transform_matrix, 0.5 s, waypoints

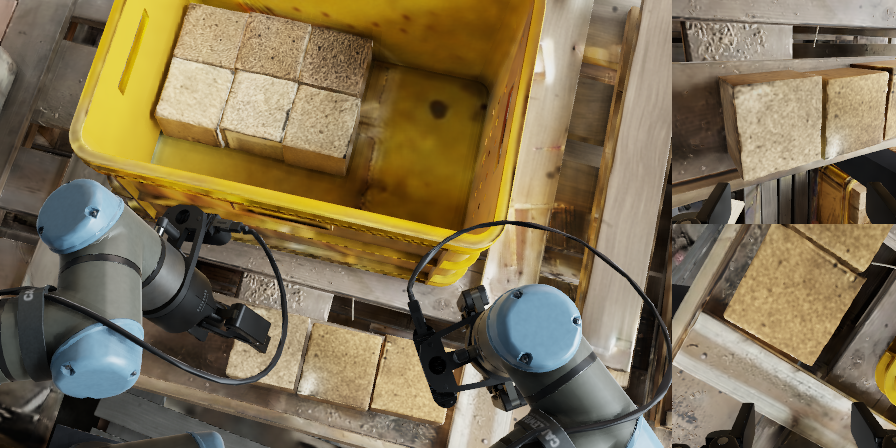R 297 -157 150, 5 2 -100, 84 54 5, 65. L 237 136 158, -13 -44 -89, 1 -89 45, 87. Camera 129 -19 1151, 27 7 -96, 25 -97 0
right matrix: -0.544 0.837 0.052 0.297 0.839 0.544 0.021 -0.157 -0.011 0.055 -0.998 0.150; gripper: 0.065
left matrix: 0.992 0.007 -0.126 0.237 -0.050 -0.894 -0.445 0.136 -0.115 0.447 -0.887 0.158; gripper: 0.087

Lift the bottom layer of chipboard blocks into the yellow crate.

right matrix: -0.543 0.838 0.051 0.295 0.840 0.543 0.019 -0.159 -0.012 0.053 -0.999 0.130
left matrix: 0.992 0.006 -0.126 0.233 -0.051 -0.895 -0.443 0.135 -0.115 0.446 -0.888 0.145; gripper: 0.088
